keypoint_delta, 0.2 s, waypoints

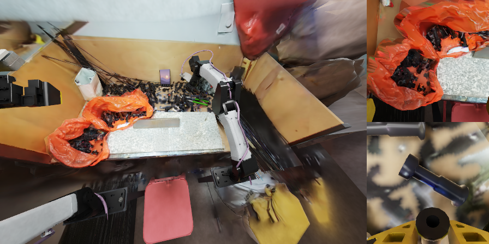R 92 519 619, -13 92 36, 59 -22 78, 25. L -391 242 196, -9 89 45, 98 0 19, 94. Camera 550, 7 85 53, 100 -8 0

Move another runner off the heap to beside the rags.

R506501502491504487512496514 L500500500505500501496500499
